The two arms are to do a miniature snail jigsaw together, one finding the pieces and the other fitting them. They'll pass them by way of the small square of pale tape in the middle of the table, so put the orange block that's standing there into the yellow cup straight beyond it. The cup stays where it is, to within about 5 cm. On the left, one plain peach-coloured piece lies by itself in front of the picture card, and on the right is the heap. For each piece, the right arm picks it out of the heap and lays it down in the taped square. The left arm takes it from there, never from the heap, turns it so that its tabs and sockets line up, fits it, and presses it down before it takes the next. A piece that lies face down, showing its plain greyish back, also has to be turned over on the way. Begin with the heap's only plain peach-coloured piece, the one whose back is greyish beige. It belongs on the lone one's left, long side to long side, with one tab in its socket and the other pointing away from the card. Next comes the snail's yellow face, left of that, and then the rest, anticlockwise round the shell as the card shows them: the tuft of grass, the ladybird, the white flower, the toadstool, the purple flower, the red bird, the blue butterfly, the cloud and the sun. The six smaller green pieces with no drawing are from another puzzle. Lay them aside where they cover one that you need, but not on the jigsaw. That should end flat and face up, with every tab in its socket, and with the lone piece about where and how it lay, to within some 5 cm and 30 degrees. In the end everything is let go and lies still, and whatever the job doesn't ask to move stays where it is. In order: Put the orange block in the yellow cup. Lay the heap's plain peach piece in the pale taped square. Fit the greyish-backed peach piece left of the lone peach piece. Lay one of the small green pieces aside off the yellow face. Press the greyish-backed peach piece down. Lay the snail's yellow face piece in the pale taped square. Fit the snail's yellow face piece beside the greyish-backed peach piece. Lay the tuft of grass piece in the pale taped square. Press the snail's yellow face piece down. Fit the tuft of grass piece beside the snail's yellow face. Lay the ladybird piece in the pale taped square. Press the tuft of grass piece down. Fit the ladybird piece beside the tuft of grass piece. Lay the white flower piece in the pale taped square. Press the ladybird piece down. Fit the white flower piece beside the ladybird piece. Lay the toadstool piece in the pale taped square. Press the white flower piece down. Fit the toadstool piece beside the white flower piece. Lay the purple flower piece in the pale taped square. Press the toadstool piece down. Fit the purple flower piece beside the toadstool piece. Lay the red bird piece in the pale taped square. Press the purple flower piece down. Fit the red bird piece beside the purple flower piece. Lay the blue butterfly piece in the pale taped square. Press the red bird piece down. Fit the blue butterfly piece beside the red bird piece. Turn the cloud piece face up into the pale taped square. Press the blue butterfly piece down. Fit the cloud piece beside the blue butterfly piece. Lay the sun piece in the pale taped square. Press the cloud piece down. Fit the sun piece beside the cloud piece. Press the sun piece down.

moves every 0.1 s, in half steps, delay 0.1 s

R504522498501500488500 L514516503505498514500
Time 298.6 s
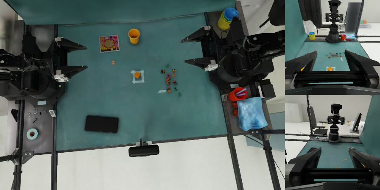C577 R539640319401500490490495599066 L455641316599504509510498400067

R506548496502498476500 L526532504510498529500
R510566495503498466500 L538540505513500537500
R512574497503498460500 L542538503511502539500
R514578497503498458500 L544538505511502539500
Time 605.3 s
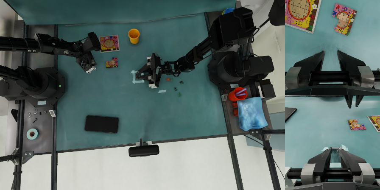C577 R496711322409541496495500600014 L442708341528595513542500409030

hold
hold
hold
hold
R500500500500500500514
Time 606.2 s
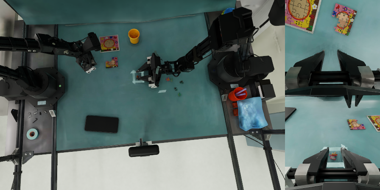C577 R496711322409541496496500600027 L442708341528595513542500409030

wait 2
R498492500500500502500
R496484500
R494476500500500506500
R492466499499500508500
R502468500500500504500 L516488495502518504500
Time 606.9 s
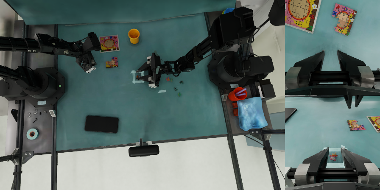C577 R495710322408540496495500600027 L442708341528595513542500409030

R512474499502500498500 L531480488505534508500
R540488499506498480500 L556476482509556511500
R560494497508496469500 L570480475509570513500
R575498494509492461500 L578484472509578517500
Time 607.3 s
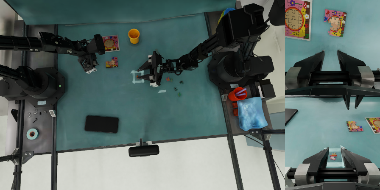C577 R499706322411545496495499600027 L447705339525596510520505402030

R581500492509490459500 L583486470509580517500
R583504492511490457500 L586488470509580515500
R583504490511488455500 L587490468509582515500
R583506490509488455500 L589492469509582515500
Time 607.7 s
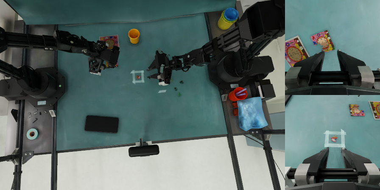C577 R512706322425566496490495599027 L460703335519598505469511406030

R583506488509486455500 L589496469509582515500
R585508488511486455500 L591496467507582513500
R585504490509486457500 L591498467505580512500
R585506488505488454500 L591498467503580512500
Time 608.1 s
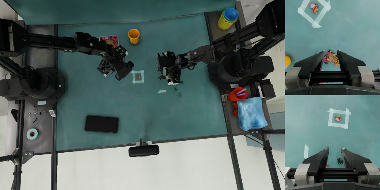C577 R526707322445584497482492598027 L475704330511599502425509434030

R585506488505488454500 L591500467503580512500
R581504488505484454500 L583502468501572510500
R577502488505484456500 L577502470501562508500
R573500490505484458500 L562504475500548506500
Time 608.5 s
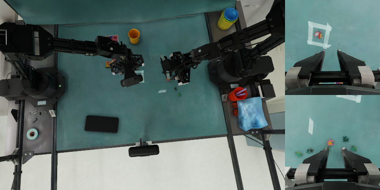C577 R541709321471596497474495596027 L489705325503600500403503477030

R571498487505482458500 L552508478500538504500
R559496490505484464500 L535520483500522502500
R547496490504486470500 L525528486500510500500
R527498492501490484500 L517514489
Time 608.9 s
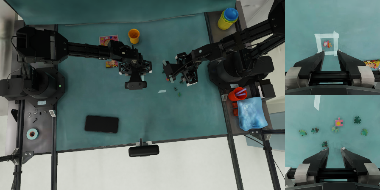C577 R554709320495600499466499594027 L496710323499600500400499496030

R509496493500492494500 L513498491
R500496494500494498500 L511490489
R500498496 L511488491
R496498494 L511488489
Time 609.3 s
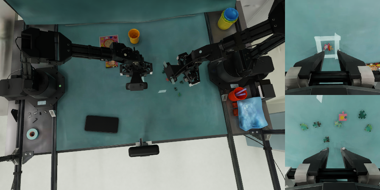C577 R556709320499600499464500593027 L496713323498600500400498497030

R496498494 L511488493
R498498494 L507490492
R498498498 L504492494
R500500500 L504492496
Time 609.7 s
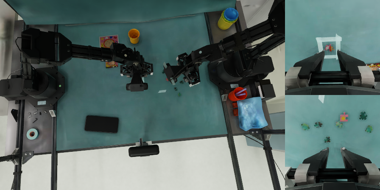C577 R556708320500600499462500593027 L497712322499600500400499498030

L502492498
L502494498
L502494500
L500494500
L500496500
L500496500
L500496500
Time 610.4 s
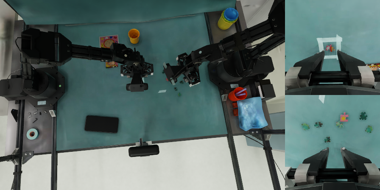C577 R556708320500600499462500593027 L497712321499600500400499498030

hold
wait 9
L500500500500512500500
L500498500500526500500
L500498498500534500500
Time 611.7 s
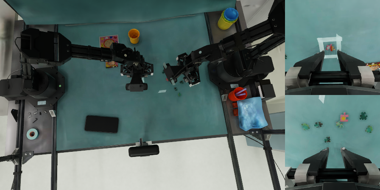C577 R556708320500600499462500593027 L497711321500600500400500503030

L500502500500534500500
L502500498500534500500
L500502496500534500500
L500502498500522500500
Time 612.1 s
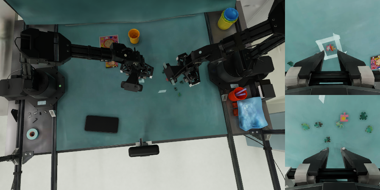C577 R556708320500600499462500593027 L497711321500600500403500524030

L502502498500510500500
hold
hold
hold
